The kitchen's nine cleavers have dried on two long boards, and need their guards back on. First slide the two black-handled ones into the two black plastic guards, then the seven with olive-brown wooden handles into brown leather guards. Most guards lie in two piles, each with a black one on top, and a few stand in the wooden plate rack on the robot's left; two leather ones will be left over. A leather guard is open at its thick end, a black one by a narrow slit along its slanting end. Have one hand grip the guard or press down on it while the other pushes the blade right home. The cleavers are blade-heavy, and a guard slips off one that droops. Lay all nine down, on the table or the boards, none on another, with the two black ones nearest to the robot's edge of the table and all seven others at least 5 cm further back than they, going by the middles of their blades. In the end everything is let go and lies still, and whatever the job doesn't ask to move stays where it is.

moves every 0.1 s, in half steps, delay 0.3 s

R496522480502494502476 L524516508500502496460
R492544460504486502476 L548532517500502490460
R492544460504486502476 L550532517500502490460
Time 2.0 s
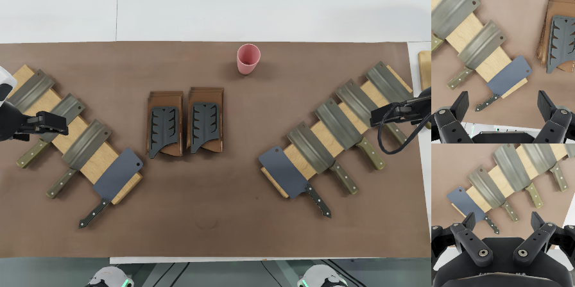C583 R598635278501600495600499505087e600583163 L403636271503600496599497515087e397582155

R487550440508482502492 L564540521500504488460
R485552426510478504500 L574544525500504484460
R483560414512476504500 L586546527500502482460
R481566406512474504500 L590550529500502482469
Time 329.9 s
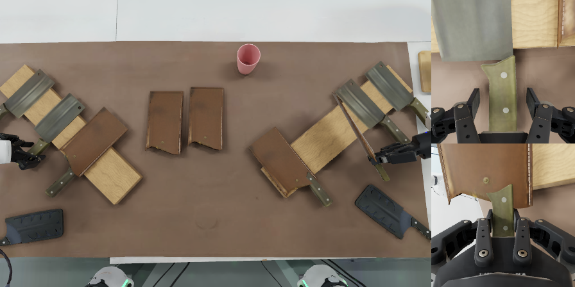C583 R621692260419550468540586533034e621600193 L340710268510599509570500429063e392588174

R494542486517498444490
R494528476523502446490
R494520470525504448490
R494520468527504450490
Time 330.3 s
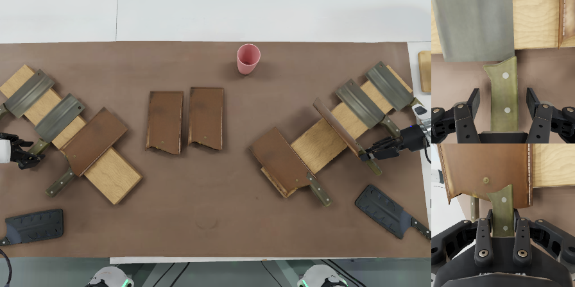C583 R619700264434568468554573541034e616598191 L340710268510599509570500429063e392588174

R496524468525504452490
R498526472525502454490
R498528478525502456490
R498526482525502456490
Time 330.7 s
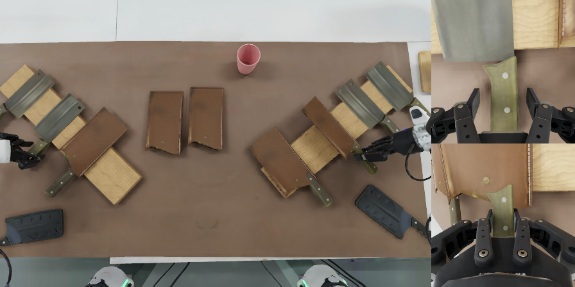C583 R617702263453587483570548552034e609588177 L340710268510599509570499429063e392588174

R500522486524504460490
R498516490522504464490
R500512494522502468490
R502510498522502468490
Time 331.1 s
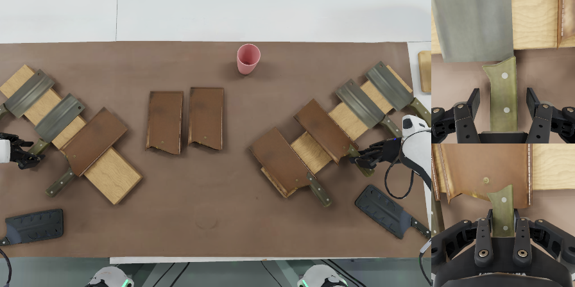C583 R616705262470595495577527558034e606583165 L340710268510599509570499428063e392588174

R500510500522502468490
R498508502522502470490
R496504500516502478490 L500500500500500500460
R498504498510502486490 L500500500500500500460
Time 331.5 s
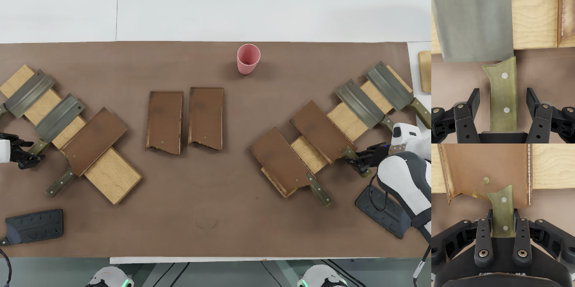C583 R616707262484599505580510560034e605582159 L340710268510599509570499428063e392588174

R500502500506502490490 L500500500500500500460
R500502502504502492490 L500500500500500500460
R500502502502504492490 L500500500500500500466
R500500502502504492490 L500500500500500500466
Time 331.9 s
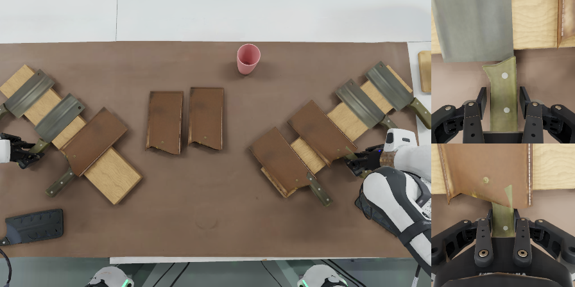C583 R616708262489599510580503560034e605581156 L340710268510599509570499428035e392588174

R500500502502502492490 L500500500500500500466
R500500502502502494490
R500500502502502494490
R500500502502502494490
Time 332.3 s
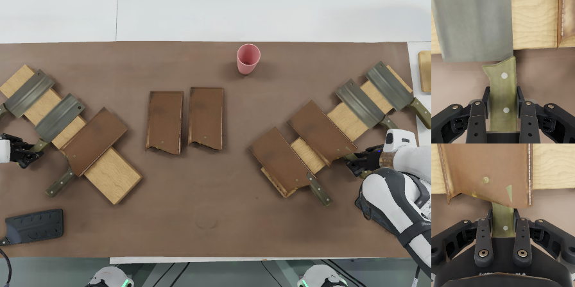C583 R616708262489599510580503560034e605581156 L340710268510599509570499428035e392588174

R500500502502502494490
R500500502502502494529
R500500502502502494529
R500500502502502494529
R502502500502502496521
R502506498500502498509
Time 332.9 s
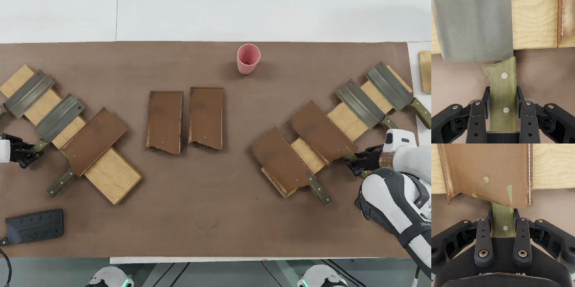C583 R616707262491599510580501560049e605581155 L340710268510599509570499428035e392588174

R504508496
R506508498
R506508498
R506508498
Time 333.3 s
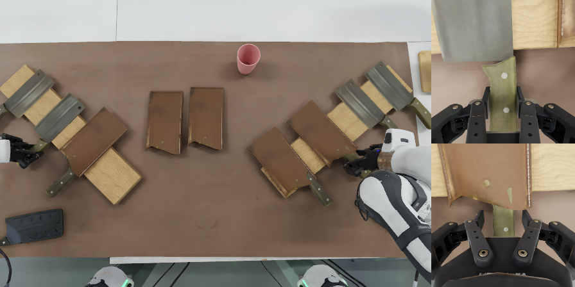C583 R615707262491599511581500559064e605581155 L340710268510599509570499428035e392588174

R506508498
R506508498
R504506498
R502506500
R502504500
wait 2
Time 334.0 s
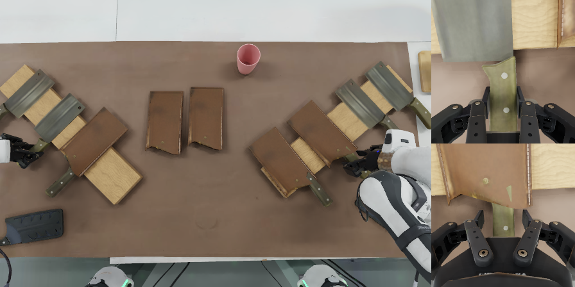C583 R616708262492599511581500559064e605581155 L340710268510599509570499428035e392588174

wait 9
R502476500 L500486500
R504450496 L500472500
R500420496 L500456500
R494396492 L500440500
R484396494500500502463 L500436498
R478408494500498502463 L502440494
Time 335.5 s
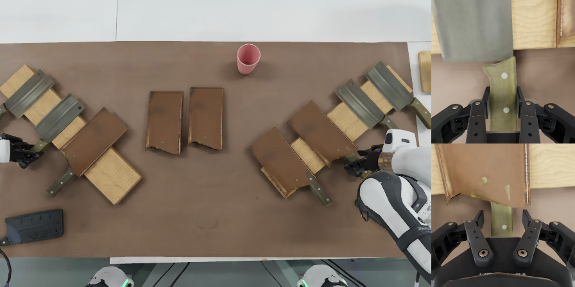C583 R617705262493599511581499559064e605581153 L340709268511599508570498428035e392588174

R474430496500498502464 L504446492
R472448496498498500480 L506458490
R476460498 L506466488
R480466498 L504472488
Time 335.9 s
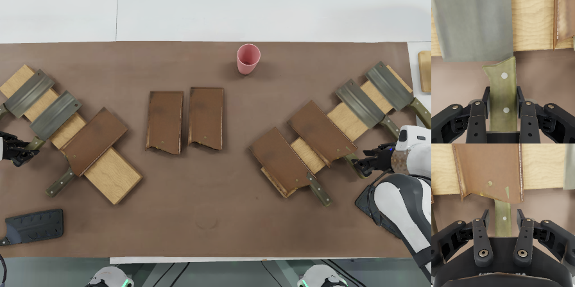C583 R614691262492599512581499559029e606580146 L340704269511599508569498428035e391588172

R482468498 L504474488
R486472498 L504474490
R486470496 L504474490
R486468496 L504474490
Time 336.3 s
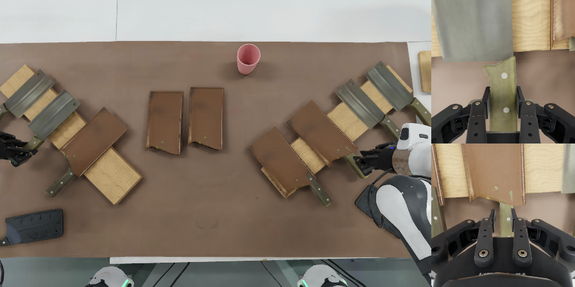C583 R612689263493599512581499559027e606580144 L340703269511599509569498428035e391587172

R484468494 L504474490
R488472494 L504474488
R490476492 L504476490
R492480492 L504482490
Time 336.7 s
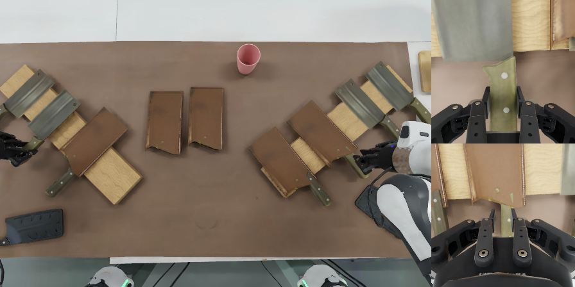C583 R611687263493599512581499559027e605580144 L340703269511599508569498428035e391587171

R492482492 L502490490
R492484492 L502494490
R494484492 L502496490
R496484494 L502496490
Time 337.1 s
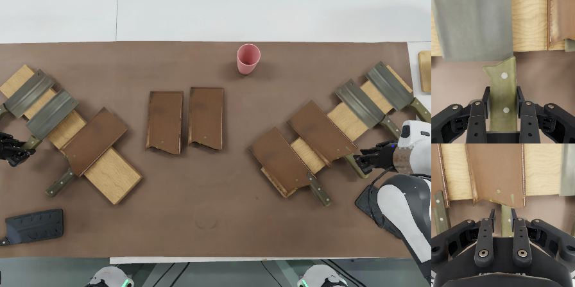C583 R611686263493599512581499559027e605580143 L340700269511599509570499429035e391587170

R498488494 L502496490
R498488496 L502496490
R498490496 L504496492
R498490496 L504498494
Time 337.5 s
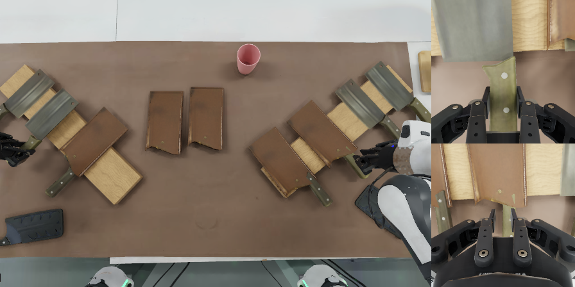C583 R610685263493599511581499559027e605580143 L340700269510599508570499429035e390586169

R498490496 L504498498
R498490496
R498490496
R498490496 L498502504
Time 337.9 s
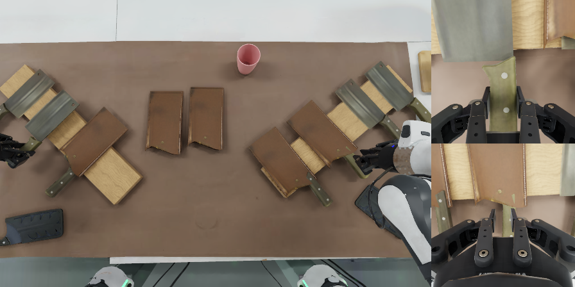C583 R610685263493599512581499559027e605580143 L341700268511599508570498428035e390586168

R500494496 L496502504
R502496498 L496502504
R504500498 L496502502
R504500498 L496502502
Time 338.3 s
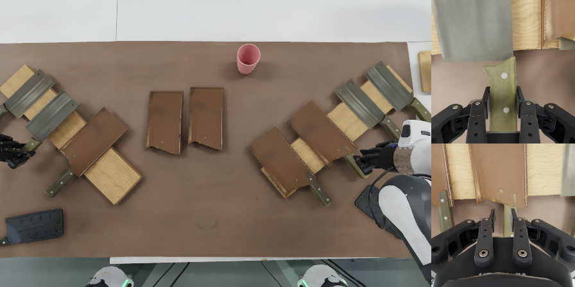C583 R609684263492599511580500559027e605580143 L341700267511599508570498428035e390586167

R504502498 L496502504
R504502498 L496502504
R504502498 L496502504
R504502498 L496502504
R504502498 L496502504
R504502498 L496502504
L496502504
L498502502
hold
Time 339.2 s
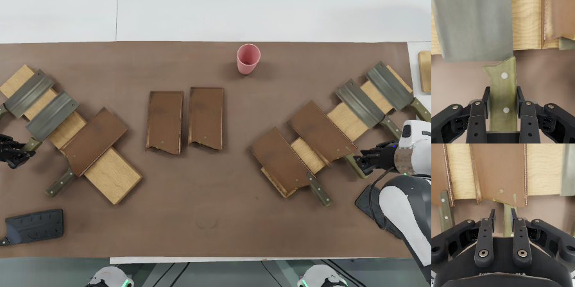C583 R610683263493599511581500559027e605580142 L341700268511599509570499428035e390586167

hold
hold
R470504506502496506473 L512490494
R442508515502492510473 L524478486500496502490
R440508517502490510475 L526476486
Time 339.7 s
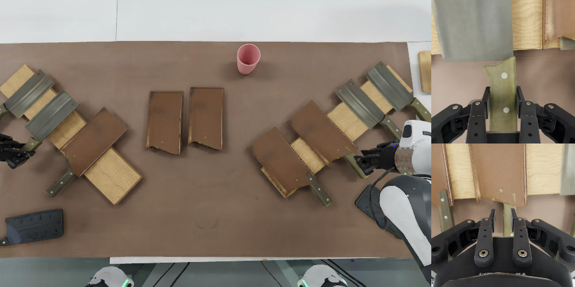C583 R610683263493599511581500559027e605580142 L341700268510599509570499428035e390586167

R422510523504488512490 L548468473502492498490
R412514531504486514500 L562466461502490496490
R402518537506484518500 L575462451502488496490
R399522543506484518500 L587468447502488494490
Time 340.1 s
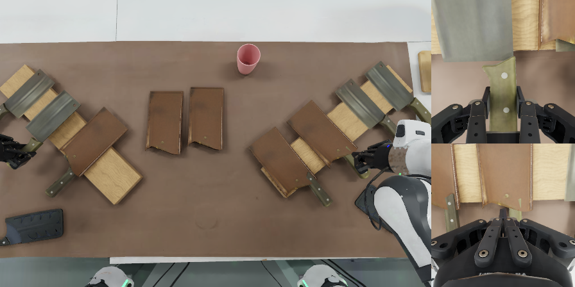C583 R603683263490599511579501562001e605580143 L343698266508599507572500430035e389584162

R399524545504484518500 L591472447504488494490
R401526549504482516500 L591478445504488496490
R423520547504486514500 L569484457504490496490
R421520549504486514500 L565486457502490498490
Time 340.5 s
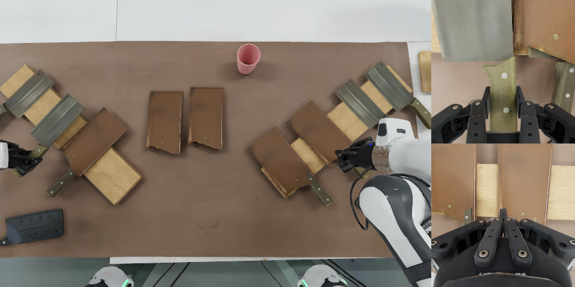C583 R587684265482598512573506568001e604580145 L356694258507600506577498436035e384582149

R417518551504486514500 L563486455502488500490
R405518553504484516500 L567486451500486500490
R421518549504488514500 L556486459500488500490
R419520549504488514500 L555486457500488500490
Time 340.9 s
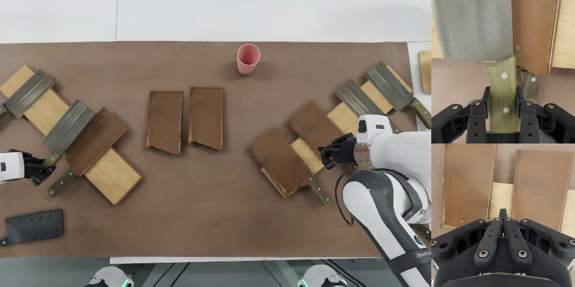C583 R576686268475596512568509573001e602580150 L367693252508599507580498440035e380582138

R415522551506486514500 L555484453500488502490
R403522553506484516500 L563484447500486502490
R419520547504488512500 L551486453500488502490
R417522549504488512500 L551484449498488500490
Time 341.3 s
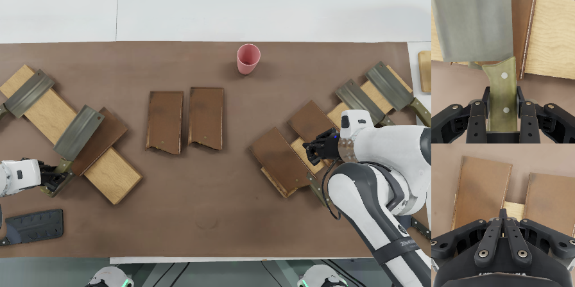C583 R566687271470595511564511576001e600581154 L376693248508599507583497445035e379583131

R413522551504488514500 L553484447498486500490
R403522553506486516500 L561484443496486502490
R421522549506488514500 L547486453498488502490
R419524551506488512500 L549486451498488504490
